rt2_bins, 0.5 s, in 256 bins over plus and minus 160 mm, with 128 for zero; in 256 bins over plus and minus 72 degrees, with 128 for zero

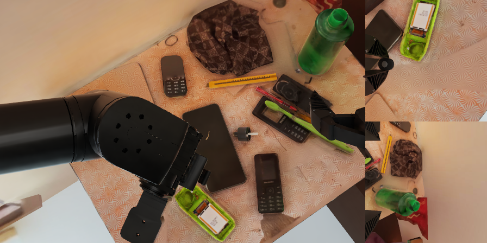R 369 -236 224, 82 9 -57, 13 -99 3, 94. L 327 13 59, 15 -12 -98, 62 78 0, 18. Camera 153 52 850, 31 -7 -95, -21 -98 0

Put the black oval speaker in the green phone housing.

0 128 128 128 128 128 128 0 98 124 116 127 128 125 247
